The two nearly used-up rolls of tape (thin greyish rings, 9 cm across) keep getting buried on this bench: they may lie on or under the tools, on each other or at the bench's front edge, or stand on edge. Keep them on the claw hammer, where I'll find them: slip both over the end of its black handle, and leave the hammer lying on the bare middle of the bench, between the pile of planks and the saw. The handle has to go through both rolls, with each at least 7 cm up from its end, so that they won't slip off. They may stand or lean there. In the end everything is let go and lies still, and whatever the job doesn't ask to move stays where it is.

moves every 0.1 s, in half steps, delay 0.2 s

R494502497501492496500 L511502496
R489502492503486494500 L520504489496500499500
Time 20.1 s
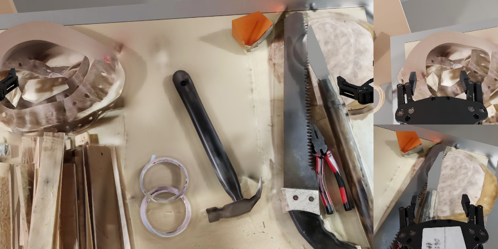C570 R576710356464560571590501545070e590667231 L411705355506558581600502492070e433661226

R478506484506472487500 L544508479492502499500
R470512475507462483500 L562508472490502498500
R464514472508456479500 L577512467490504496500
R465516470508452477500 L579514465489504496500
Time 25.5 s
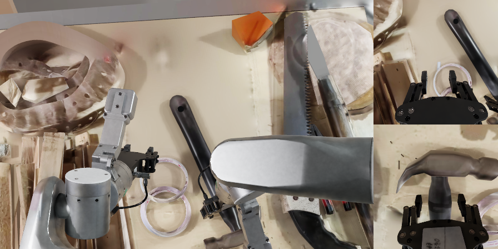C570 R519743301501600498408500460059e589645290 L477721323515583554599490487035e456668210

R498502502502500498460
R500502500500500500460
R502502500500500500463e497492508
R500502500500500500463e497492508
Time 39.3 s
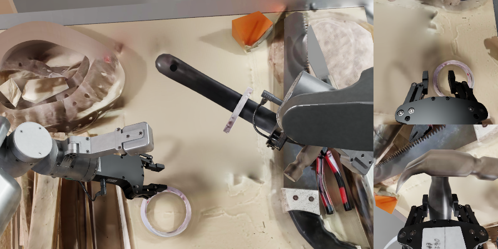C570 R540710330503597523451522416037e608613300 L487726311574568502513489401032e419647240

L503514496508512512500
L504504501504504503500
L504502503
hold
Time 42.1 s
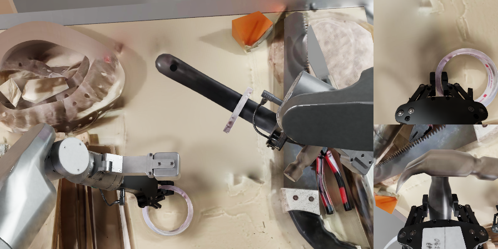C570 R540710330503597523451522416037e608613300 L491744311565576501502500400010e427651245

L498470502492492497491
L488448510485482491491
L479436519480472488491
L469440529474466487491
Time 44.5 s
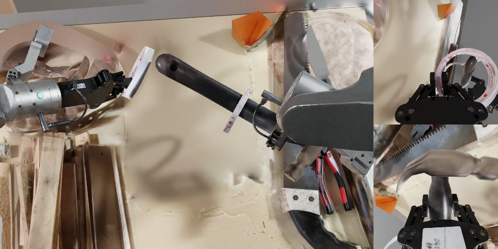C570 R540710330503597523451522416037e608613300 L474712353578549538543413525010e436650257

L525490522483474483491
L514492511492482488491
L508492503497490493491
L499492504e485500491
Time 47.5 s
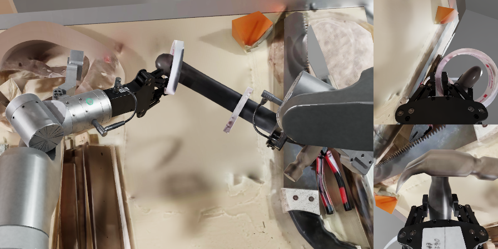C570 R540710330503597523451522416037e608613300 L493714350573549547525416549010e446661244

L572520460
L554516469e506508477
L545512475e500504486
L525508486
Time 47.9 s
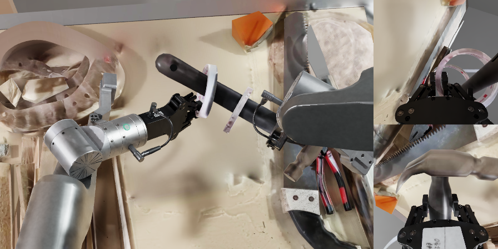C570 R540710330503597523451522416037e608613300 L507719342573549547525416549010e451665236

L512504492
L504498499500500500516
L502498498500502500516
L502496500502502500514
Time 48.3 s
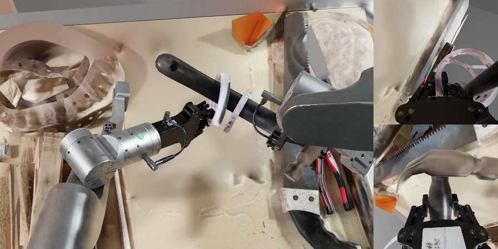C570 R540710330503597523451522416037e608613300 L511721340573549546525417549011e451665234

L502496500
hold
hold
hold
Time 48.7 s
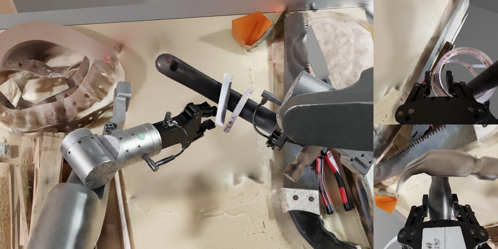C570 R540710330503597523451522416037e608613300 L512721339574549546526416548025e451665234

hold
hold
hold
hold
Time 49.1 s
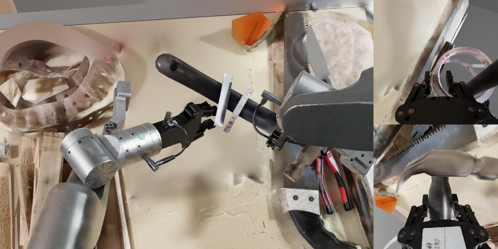C570 R540710330503597523451522416037e608613300 L512721339574549546526416548025e451665234

L490496498
L480492497
L454478486
Re490476510 L428466480
R487504492498508502490e481478515 L401462473
R478504486496514501490 L390460465
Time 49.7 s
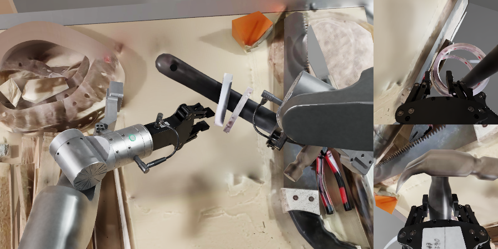C570 R540710330502597523451521416037e607613300 L507718337574549545526416548025e447665231

R454512470493526505490 L386468464
R436520457489536506490 L392476467
R420526444486542508490 L423486479e445476476
R418528443486544508490 L449492489e458480487
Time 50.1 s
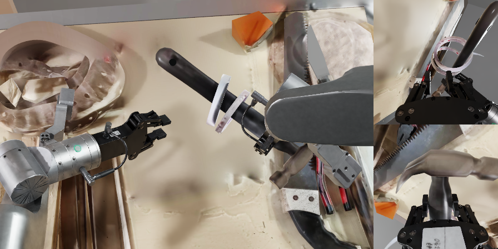C570 R534711326504598519438517424037e602612303 L487710330574549545526416548025e437663224

R419530439485544507490 L479498492
R421530440485546507490 L494498499
R437530453488538508490
R454532464489530506490e462516499
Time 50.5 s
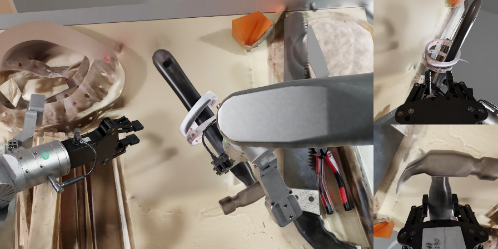C570 R519717315503600509415507447037e590620304 L478709328573550546526416548025e430660221

R477524478491518503490e475498506 Le486492502
R491512492498506502490 Le484490501
R498504502
hold
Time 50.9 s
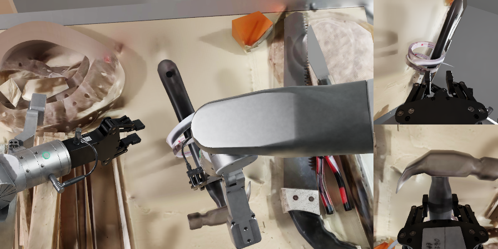C570 R511722309501600502407501463037e584624304 L478709328574549546526416548025e429659221

hold
R499502496
R499502496
hold
hold
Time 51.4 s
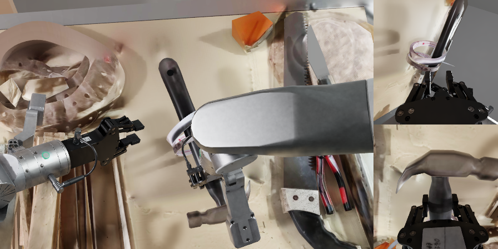C570 R511722309500600502407501464037e583624304 L478709328574549546526416548025e428659221

R498508498
R500516498
R500532498
R500544498
R500554498e478516496
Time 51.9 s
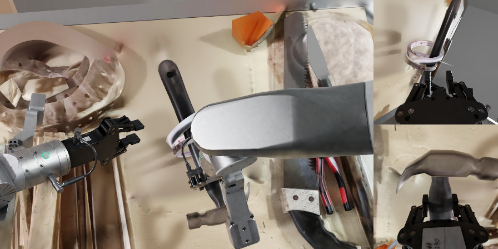C570 R511724309500600502407501464037e583625304 L478709328574549546526416548025e428659221

R502560498e477520494
R504556501
R504552499
R501538496
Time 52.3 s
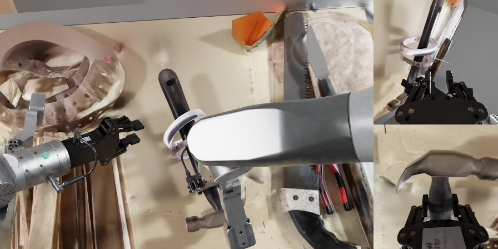C570 R511735309500600502407500464037e579628303 L478709328574549546526416548025e428659221

R501528496
R500514498
R502508498
R502504498500500498521
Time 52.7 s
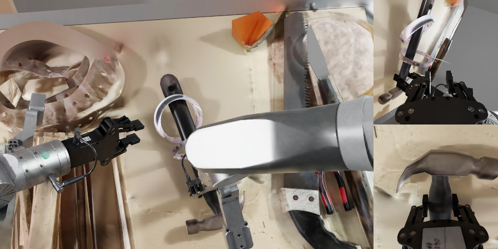C570 R511741309500600502407501464037e577632301 L478709328574549546526416548025e428659221

R502506498500500498521
R502506498500500500519
R506506499498500500506
R507504497
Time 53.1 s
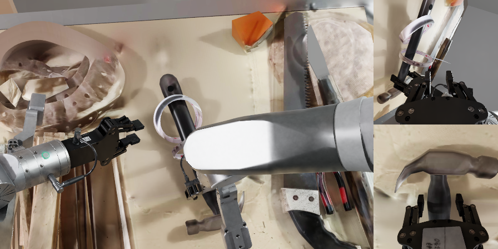C570 R510742309500600503407501464054e577632301 L478709328574549546526416548025e428659221

R506504499
R506504499
R506504499
R507504497
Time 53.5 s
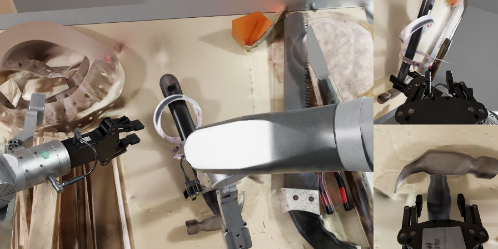C570 R510742309499600502407500464057e577632301 L478709328574549546526416548025e428659221

R507504497
R506504499
R505504497
R505504497
R505504497
R505504497
R507492497
R504478499
R504444503
R503416505
R518398511
R536392514
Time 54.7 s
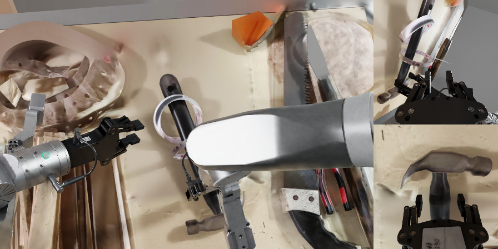C570 R512735308500600501407501464057e580629303 L478709328574549546526416548025e428659221

R556406518
R564422517
R551450513
R529470511e524460502
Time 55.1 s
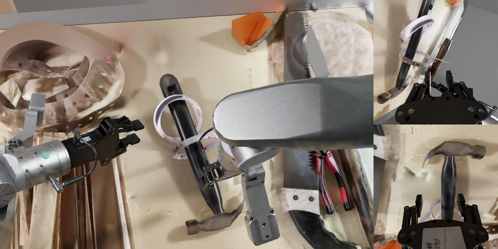C570 R519716310500600501407500464057e591618305 L478709328574549546526416548025e428659221

R511488504e503474505
R507494505
hold
hold
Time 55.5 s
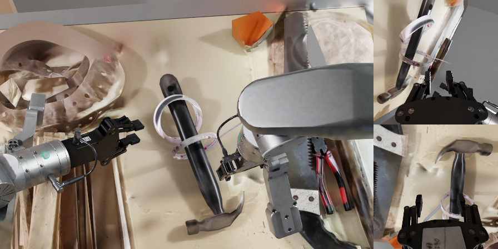C570 R524711311500600502407500464057e597612305 L478709328574549546526416548025e428659221

hold
hold
hold
hold
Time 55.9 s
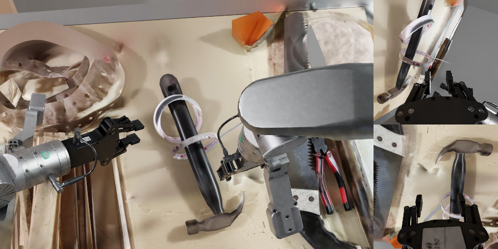C570 R525711311500600502407500464057e597612305 L478709328574549546526416548025e428659221

hold
hold
hold
hold
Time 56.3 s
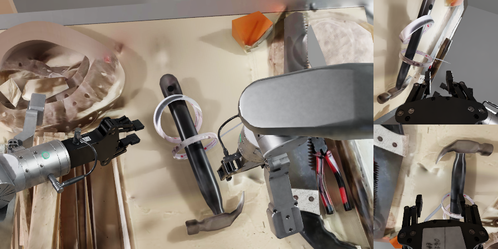C570 R525711311500600502407500464057e597612305 L478709328574549546526416548025e428659221

hold
hold
hold
hold
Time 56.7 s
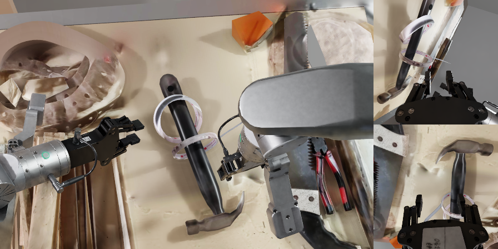C570 R525711311500600502407500464057e597612305 L478709328574549546526416548025e428659221

done
